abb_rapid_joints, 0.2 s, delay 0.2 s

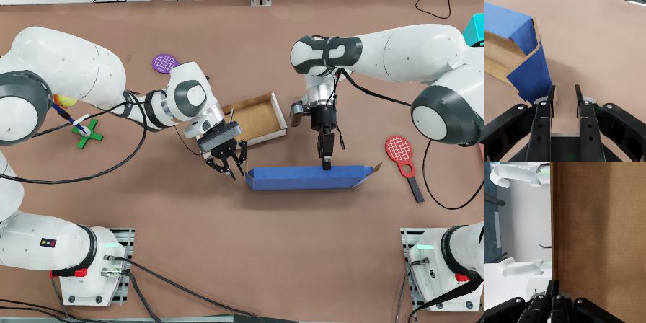R joints 36 46 -4 -95 37 63 -68, 223 -177 156, -99 -1 -11, 11 -2 -99, 4. L joints -7 29 -37 -128 -40 126 142, 222 81 90, -68 -39 -62, -47 88 -4, 26. Camera -65 22 1036, 33 4 -94, 1 -100 -4
T_ROB_R: MoveAbsJ [36.0,45.9,-4.0,-95.4,37.3,62.9,-68.3], vmax, fine, tool0;
T_ROB_R: g_MoveTo 3.6;
T_ROB_L: MoveAbsJ [-6.6,29.2,-36.6,-127.7,-40.3,126.4,142.1], vmax, fine, tool0;
T_ROB_L: g_MoveTo 25.9;

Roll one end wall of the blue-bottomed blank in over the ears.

T_ROB_R: MoveAbsJ [36.9,47.4,-4.3,-94.4,37.1,67.2,-69.1], vmax, fine, tool0;
T_ROB_R: g_MoveTo 0.0;
T_ROB_L: MoveAbsJ [-6.1,30.0,-37.8,-129.0,-48.4,131.2,141.5], vmax, fine, tool0;
T_ROB_L: g_MoveTo 25.8;
